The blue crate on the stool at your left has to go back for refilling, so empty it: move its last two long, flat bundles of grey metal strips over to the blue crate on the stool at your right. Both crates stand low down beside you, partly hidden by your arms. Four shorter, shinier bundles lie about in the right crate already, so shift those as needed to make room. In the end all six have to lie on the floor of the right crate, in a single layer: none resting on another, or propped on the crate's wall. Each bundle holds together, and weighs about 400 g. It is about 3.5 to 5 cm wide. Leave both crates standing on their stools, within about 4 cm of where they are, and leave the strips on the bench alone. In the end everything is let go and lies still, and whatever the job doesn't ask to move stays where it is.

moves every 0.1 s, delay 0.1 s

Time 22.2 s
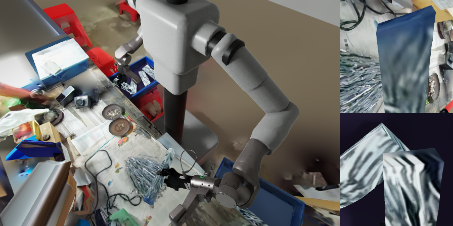C553 R415745503480598507448495415038e484629523 L487677313417547530467415542032e592630353

R493499504503471500490 L432470490507474520490
R493499504503471499490e468480518 L432471490506475517490e465531533
R492499504502472499490e465480516 L433470494507477515490e466522526
R491499505502472500490 L434474500508478512490
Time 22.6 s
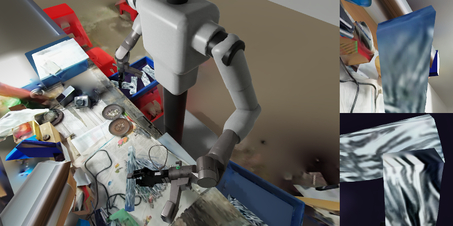C553 R412745504479598500487497401038e474622531 L461668308403525498475406522032e575649371

R490500503502472500490 L432472504510479510490
R489500501502472500490 L432469507511480509490
R486499498502472500490 L434466515510482507490
R484499497501472500490 L435466523511484505490e450505514
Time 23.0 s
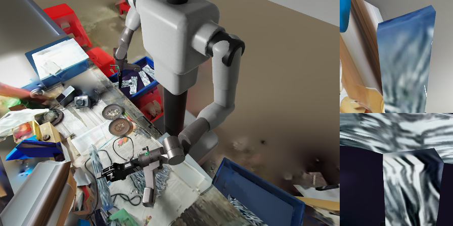C553 R409745504481598494528499404038e460615534 L436661307407520469479402502032e555656384

R482499496500473501490 L441468536510489502490e460501507
R483499497500475501490 L448473548509494499490
R487499497500482500490 L459476550507498499490
R489499498501488501490 L469479546505500499490e481498501
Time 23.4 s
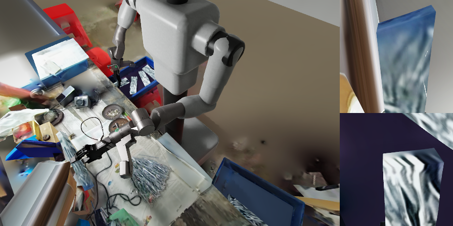C553 R404745503484598487560499420038e449611533 L416654321414527457478404484032e539657389

R493499498500494501490 L480484534503500500490e493501490
R496499497 L486486526501501500490
R497499498 L492490513
R497499498 L495491506e499500495
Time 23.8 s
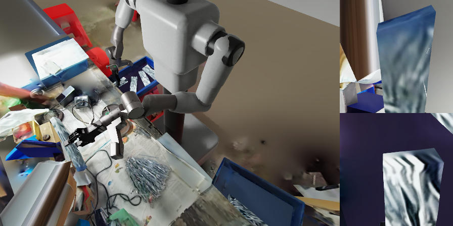C553 R403745503485598486567499425038e446611533 L409650332415532458475405480032e534657389

R497499498 L498493501e501501494
R497499498 L498494502
R498500499 L498494502
L498494502
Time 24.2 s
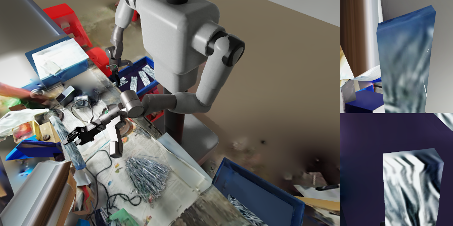C553 R402745502485598486567499425038e446611533 L409650333415532458475405480032e534657388

L498495501
L499496500
L499498500
hold
